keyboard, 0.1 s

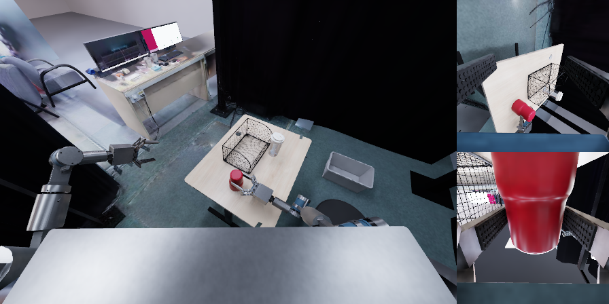R 35 792 439, -83 -2 56, -56 -1 -83, 74. L -386 640 519, 50 62 61, 33 -78 53, 92. Base. Camera 888, -1 78 62, 100 1 0

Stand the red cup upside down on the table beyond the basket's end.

R> a1 f1 x40
